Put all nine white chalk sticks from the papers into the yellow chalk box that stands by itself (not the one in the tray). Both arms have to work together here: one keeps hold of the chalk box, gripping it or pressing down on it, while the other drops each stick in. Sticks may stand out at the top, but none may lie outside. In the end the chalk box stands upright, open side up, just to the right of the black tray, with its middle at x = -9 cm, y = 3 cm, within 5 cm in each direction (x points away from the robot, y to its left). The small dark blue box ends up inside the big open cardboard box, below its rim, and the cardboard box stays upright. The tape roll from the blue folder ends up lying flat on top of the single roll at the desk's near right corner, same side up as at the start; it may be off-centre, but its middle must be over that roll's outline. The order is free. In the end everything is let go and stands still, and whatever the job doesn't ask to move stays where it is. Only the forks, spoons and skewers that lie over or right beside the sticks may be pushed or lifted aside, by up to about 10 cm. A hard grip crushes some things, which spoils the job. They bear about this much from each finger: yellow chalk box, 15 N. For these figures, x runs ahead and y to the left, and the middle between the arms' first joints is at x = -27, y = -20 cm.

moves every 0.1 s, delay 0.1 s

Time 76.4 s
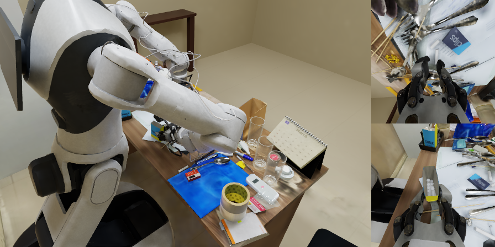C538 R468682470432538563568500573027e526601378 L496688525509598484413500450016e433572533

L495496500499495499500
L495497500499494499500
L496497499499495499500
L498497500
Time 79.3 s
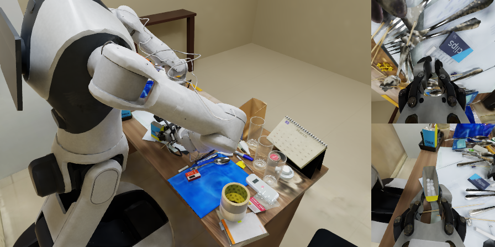C538 R468682470432538563568500573027e526601378 L495695522510598481412500453007e433575531

L494468485498496498494
L489466472496492496494
L482468462494492496494
L480470460494492495494
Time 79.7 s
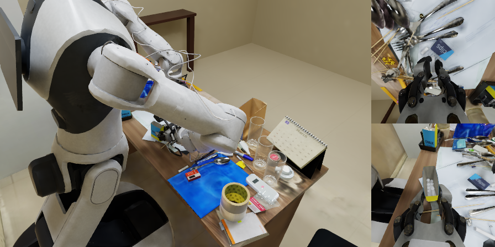C538 R468682470432538563568500573027e526601378 L491684515515597479416501446007e426568537

L480470459494492495494e466493516
L480470459494492496494e466497513
L482475461494493496494
L483480465495494497494
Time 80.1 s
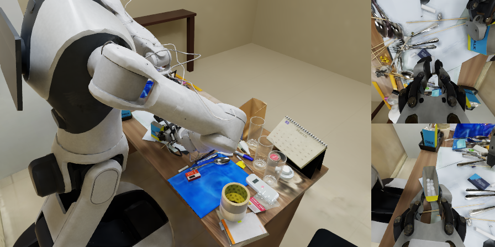C538 R468682470432538563568500573027e526601378 L484672499524594475424502436007e414564543

L485483471497495498494
L486485471496495497494
L485488468495493496494
L484491469495493497494
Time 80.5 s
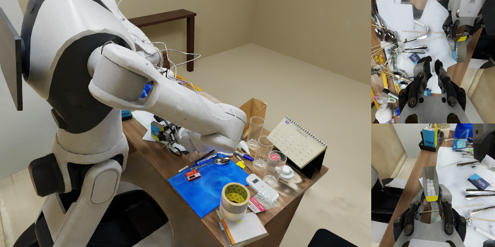C538 R468682470432538563568500573027e526601378 L478666487531591472430502429007e408564545

L484496471496495498494e488514501
L487500475497495498494e490516500
L488502478496496498494
L490501482497497498494
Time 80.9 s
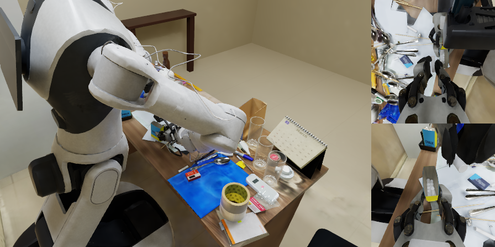C538 R468682470432538563568500573027e526601378 L473665477537588471436501423007e404568545

L492501488498497499494
L494505491
L496507494
L497507495
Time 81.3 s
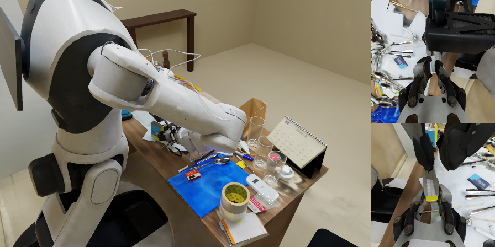C538 R468682470432538563568500573027e526601378 L471666472539587470439500421007e403571545

L498507496499499500494
L499507497
L498507497
L498505497
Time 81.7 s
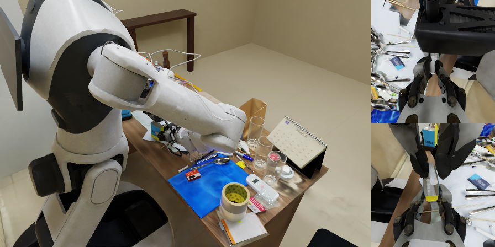C538 R468682470432538563568500573027e526601378 L470668471540587470440500420007e404573544

L499503499
hold
hold
hold
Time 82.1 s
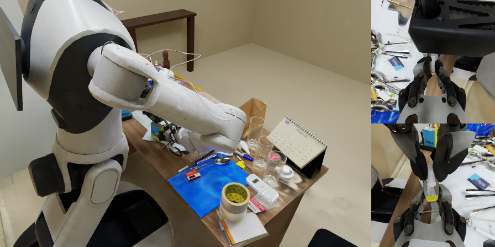C538 R468682470432538563568500573027e526601378 L470669470540587470440500420007e404573544

hold
L500500499500500500514
L500500499500500500511
L500500500500500500508
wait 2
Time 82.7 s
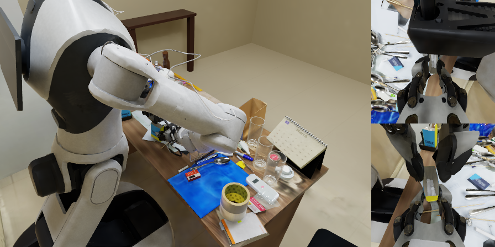C538 R468682470432538563568500573027e526601378 L470669470540587470440500420016e404573544

hold
L504495507502505500500
L509489513503511501500
L516489523505514501500
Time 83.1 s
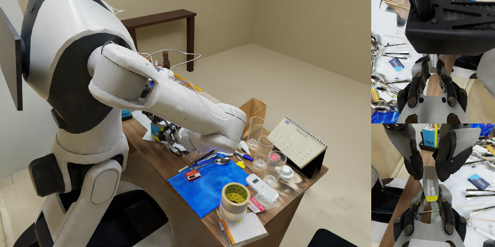C538 R468682470432538563568500573027e526601378 L470668471537587468435499424016e405572544

L520491528506516500500
L520497527506516500500
L519501524506516500500
L518506524506517501500
